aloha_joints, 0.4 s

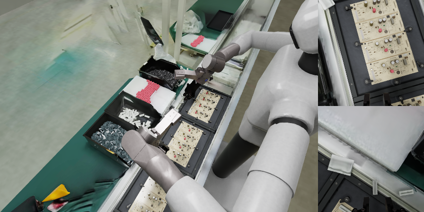R joints 55 39 -75 -116 119 50 -68, 376 -46 57, 32 22 -92, 55 -83 0, 24. L joints -112 81 125 -104 -27 0 -74, 323 292 115, -11 -44 -89, -97 24 0, 20. Camera 180 570 829, 30 -51 -81, -86 -51 0
[-1.953, 1.412, 2.182, -1.812, -0.477, -0.008, -1.291, 0.28, 0.956, 0.681, -1.317, -2.017, 2.077, 0.866, -1.194, 0.34]

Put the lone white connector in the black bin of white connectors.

[-1.953, 1.412, 2.182, -1.812, -0.477, -0.008, -1.291, 0.28, 1.030, 0.670, -1.415, -1.984, 2.059, 0.832, -1.131, 0.34]
